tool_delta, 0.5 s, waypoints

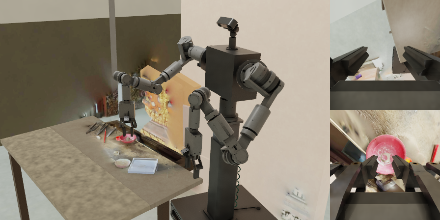R -223 814 1804, 0 100 1, -100 0 4, 32. L 119 758 1265, -1 100 3, -34 -3 94, 74. Camera 861, 0 34 94, 100 0 0

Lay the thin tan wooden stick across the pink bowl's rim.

R549420454500500446496 L502499498500500500500
